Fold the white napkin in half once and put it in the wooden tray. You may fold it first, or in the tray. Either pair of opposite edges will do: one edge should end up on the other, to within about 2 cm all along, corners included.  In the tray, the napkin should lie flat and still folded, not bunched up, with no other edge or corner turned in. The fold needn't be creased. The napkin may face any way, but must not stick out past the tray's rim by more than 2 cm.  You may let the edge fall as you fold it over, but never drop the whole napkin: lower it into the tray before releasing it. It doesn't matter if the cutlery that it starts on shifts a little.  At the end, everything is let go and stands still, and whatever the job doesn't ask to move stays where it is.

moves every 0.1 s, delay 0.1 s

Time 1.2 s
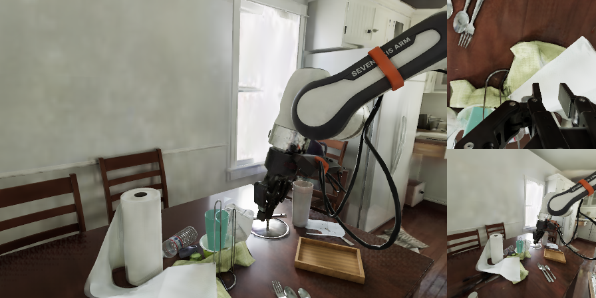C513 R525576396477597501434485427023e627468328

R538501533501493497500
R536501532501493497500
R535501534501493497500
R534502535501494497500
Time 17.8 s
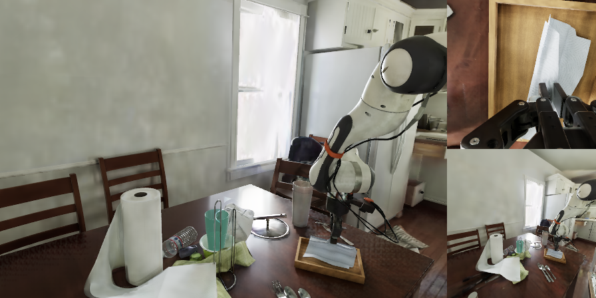C513 R599633463501600501472501404009e602485380

R505509529
R505509526
R504509524
R504508522
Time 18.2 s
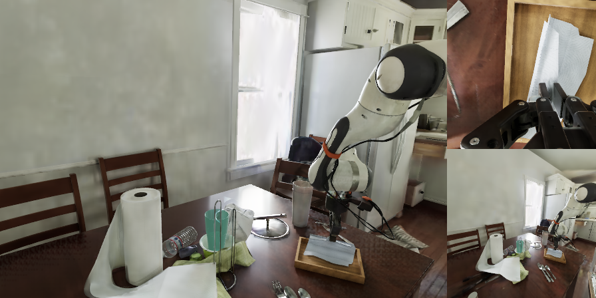C513 R601634469501600501472501404009e602488384

R504508522
R504508521
R504508521
R504508519
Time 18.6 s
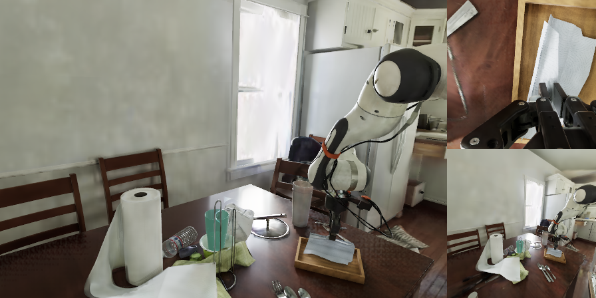C513 R602634472501600501472501404009e602489386

R503507516
R501507514
R501506512
R500506511
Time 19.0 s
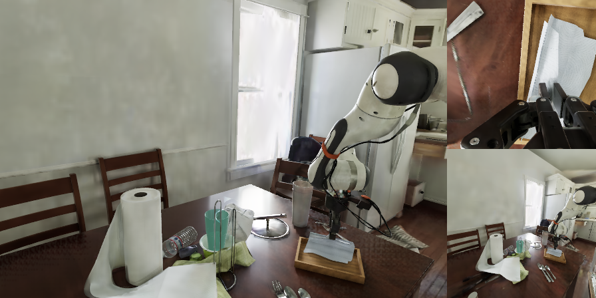C513 R603635473501600501472501404009e602491387

R501506511
R501505511
R501503510
R500501506
